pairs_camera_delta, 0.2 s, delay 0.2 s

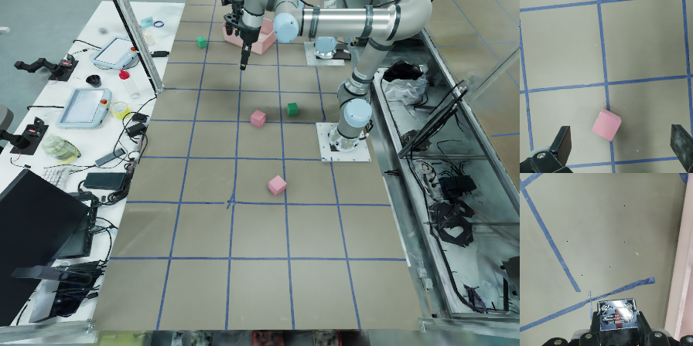R -132 -873 1474, -5 69 73, 44 -64 63, 34. L -70 -470 1022, -23 48 85, 7 -86 51, 88. Camera 1013, 3 -49 -87

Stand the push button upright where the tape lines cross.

R: position x=-25 y=+183 z=-32 rotation rx=-14.9 ry=+22.9 rz=-5.1 grip=-34
